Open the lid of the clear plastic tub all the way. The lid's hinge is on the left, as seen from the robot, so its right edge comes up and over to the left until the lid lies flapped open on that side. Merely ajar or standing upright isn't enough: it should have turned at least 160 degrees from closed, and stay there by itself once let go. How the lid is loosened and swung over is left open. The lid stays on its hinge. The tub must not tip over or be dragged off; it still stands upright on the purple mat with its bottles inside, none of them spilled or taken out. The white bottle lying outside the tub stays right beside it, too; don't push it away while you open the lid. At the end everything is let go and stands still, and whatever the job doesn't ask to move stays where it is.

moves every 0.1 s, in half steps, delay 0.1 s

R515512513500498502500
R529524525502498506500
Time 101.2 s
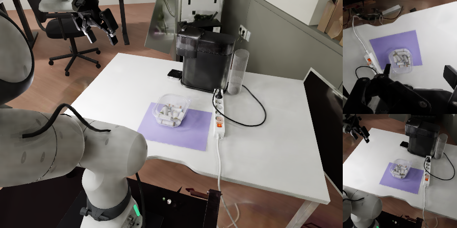C542 R446587432523597507416517551088e433533309

R558548549501496512500
R585568568503494516500
R608588587503492520500
R620602598503490524500
R621610604503488526500
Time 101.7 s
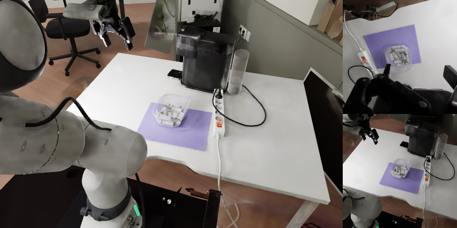C542 R460598443514598510413508549088e437529318

R621614606505488528500
R617616608505488530500
R615616607505490530500
R613616609505488530500
R615614615507488530500
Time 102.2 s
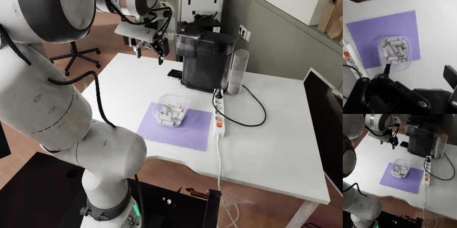C542 R482620459496599512410491544088e449523341

R617618618507488530500
R619620618507488530500
R619626618507488530500
R619630618509486530500
R615636617509486532500
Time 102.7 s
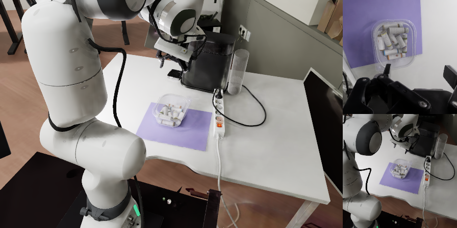C542 R501642475476596515411472537088e465529370

R613640613508486534500
R599630603506486534500
R590620596507486532500
R572598583509488528500
R557580575509488526500
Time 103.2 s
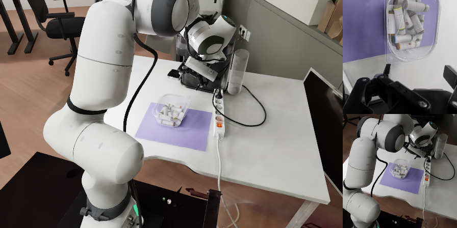C542 R519668488459590515416456531088e483547394

R541552560507490520500
R530530549507494516500
R518510537505496512500
R509496526506496508500
R505488518506496506500
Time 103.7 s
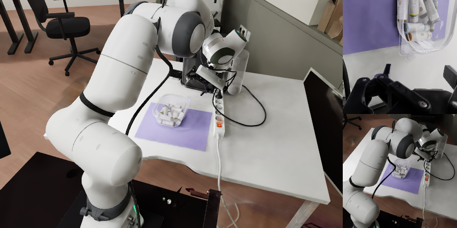C542 R524677494452586515418449528088e492561401

R503486514504498506500
R502486510504498506500
R504488508504498504500
R504490506504500504500
R504492506504500504500
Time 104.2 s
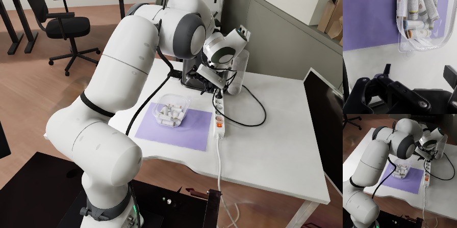C542 R524676495451586515418449527088e493562402

R502492506504500504500
R502492506504500504500
R502492506504500504500
R502492506504500504500
R502492506
R504492506
R504494504
R502496502
hold
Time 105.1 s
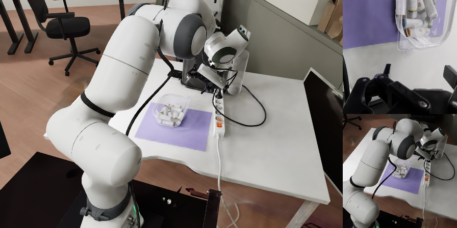C542 R524675496450585517419448526088e493562402

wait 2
R488516507
R477532513
R469546517
R469556521
R467566524
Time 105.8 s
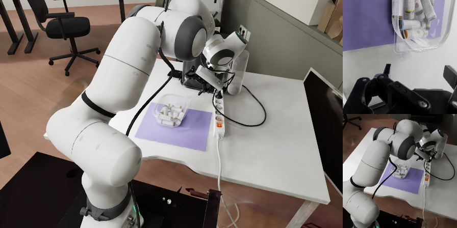C542 R520679497447584516420445526088e494564403

R465572526
R463566524500502494500
R465558518500502494500
R473542513500502494500
R482530509502502492500
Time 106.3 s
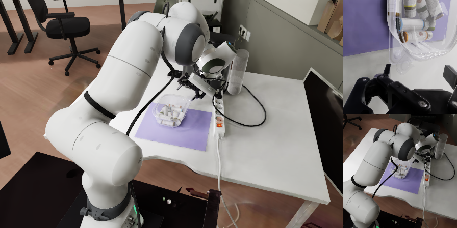C542 R512690500447583515421445526088e493569406

R490518506502502492500
R492512504500502492500
R496508500500502492500
R498508498500502492500
R498508498500502494500
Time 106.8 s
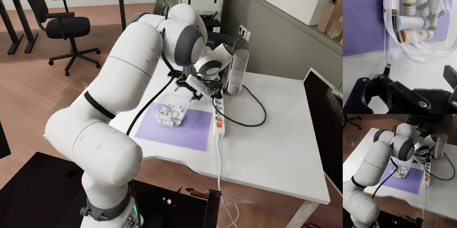C542 R510691501447583516421445525088e493570407

R498508496500502494500
R498508496500502494500
R498508496500502494500
R498508496500502494500
R498508496500502494500
R498506496500502494500
R498502496
R498496496
R500492496
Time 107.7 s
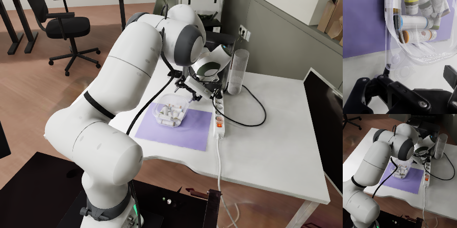C542 R510694501449584517420446526088e492570407

R502492496
R502492496
R502492496
R502492496
R502492496
R502492494
R500492494
R500494494
R500496496
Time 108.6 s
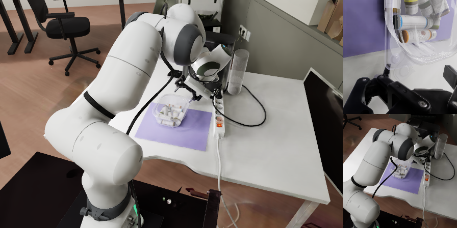C542 R510693501449584517420446526088e492569407

R500498496
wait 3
R498490492
R496482490
R497476488
R495472486
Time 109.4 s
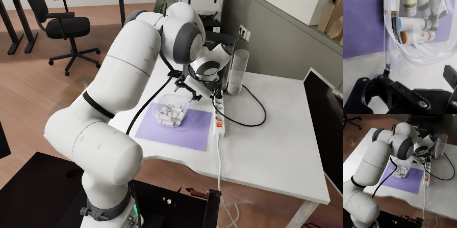C542 R510691500449585517420447526088e491567406

R495466486
R495464486
R491456486
R485452485
R475442487
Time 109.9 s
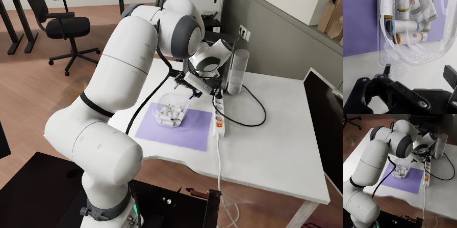C542 R510685499450585517419447526088e489562404

R465434488
R450426494
R440420499
R434414505496500504500
R432410507494500504500
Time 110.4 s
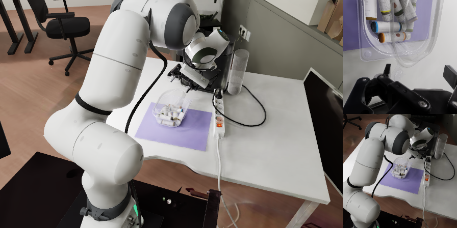C542 R502671500451585518418448524088e484553400

R428410509494502506500
R423412510494502506500
R415422512494500502500
R409428514492500500500
R401444519490500492500
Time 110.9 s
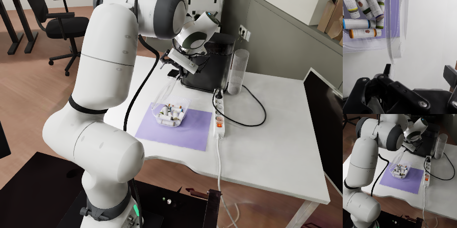C542 R490657505451585519418448525088e477546397

R399458525487500485500
R396478531487500477500
R396496537487502475500
R396518537489502473500
R400534535489502473500
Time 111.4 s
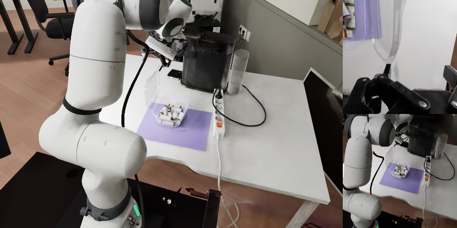C542 R468652511460591513413458526088e467543397

R410552534489504473500
R418566534489504475500
R432580533491504476500
R444588535491504476500
R460586534493504478500
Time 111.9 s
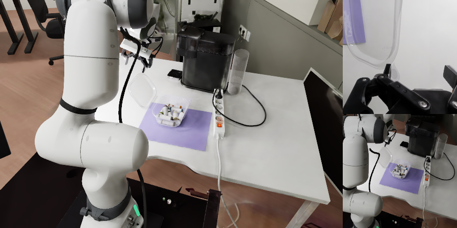C542 R449661514473596509408472528088e459546401

R470580537493502482500
R482566537495502486500
R492554536497502488500
R500540534498504490500
R505532530498504490500
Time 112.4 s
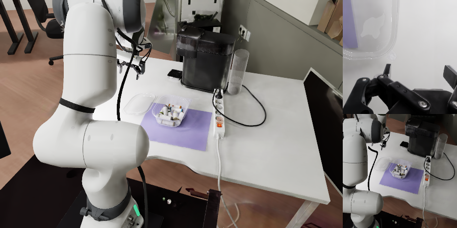C542 R443672515480598506406479529088e454551406

R507522528498504492500
R507516526498502494500
R507514524
R507514524
R507514522
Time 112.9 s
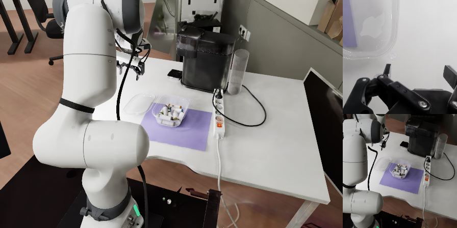C542 R443673516482598506406481529088e454552408

R507514522
R507514520
R507514520
R507514520
R507514520
R507514520
R505512520
R503508516
R500502510
R498496504
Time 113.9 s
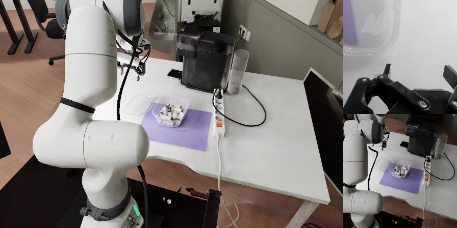C542 R444676518484598506406483530088e454555409

R498494502
R498494498
R498494496
R498496496
R498496496
R498496496
R498496496
R498496494
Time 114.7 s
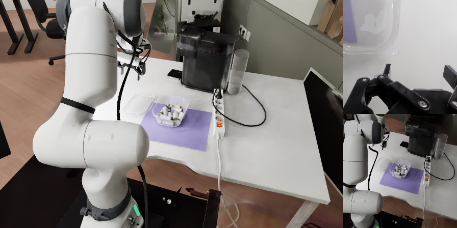C542 R444675519484598506406483530088e454555410

R498496496
R498496496
R498498498
hold
R498484490
R499472482
R500446466
R500422450
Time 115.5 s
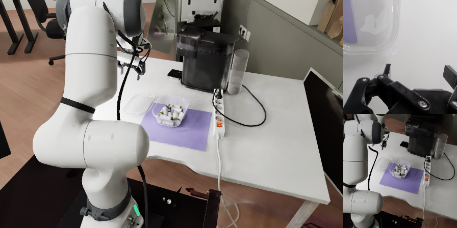C542 R444673519484598506406483530088e454552408

R501402432
R504392418
R506400414
R508414416
R509438428
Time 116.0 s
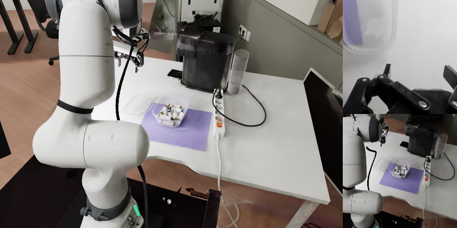C542 R444656512484598506406482530088e453544400

R509458438
R508476452
R506488460
R506494466
R505494470
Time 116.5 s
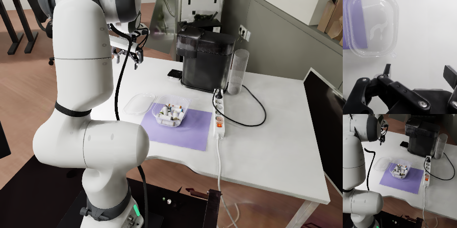C542 R444653509484598506406483530088e453540395

R505494474
R505492474
R505492476
R505492476
R505492476
R505490476
R505490476
R505490478
R505492480
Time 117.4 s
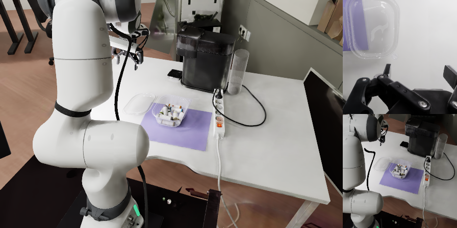C542 R444653507484599505406483530088e453539395

R503494482
R503494484
R501496488
R500496490
R500498492
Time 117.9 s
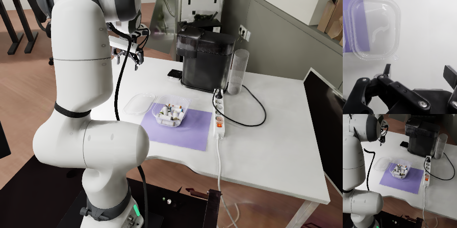C542 R445653506484599505406483530088e454539394

R500498492
R500496494
R500496494
R500496494
R500496494
R500496494
R500496494
R498498496
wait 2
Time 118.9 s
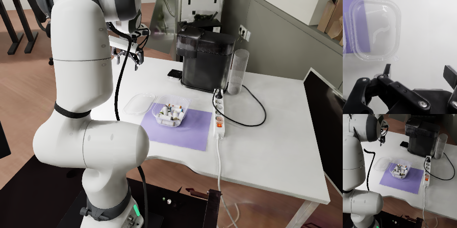C542 R445652505484599505406483530088e454538393

hold
hold
hold
hold
hold
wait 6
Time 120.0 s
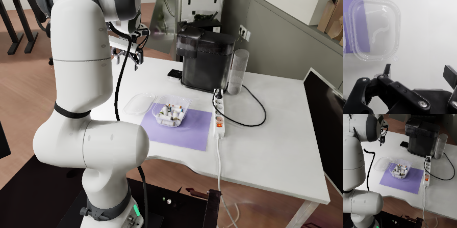C542 R445652505484599505406483530088e454538393

hold
hold
hold
hold
hold
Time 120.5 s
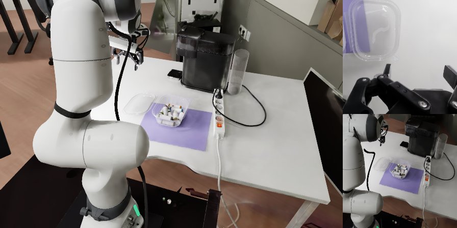C542 R445652505484599506406483530088e454538393

done
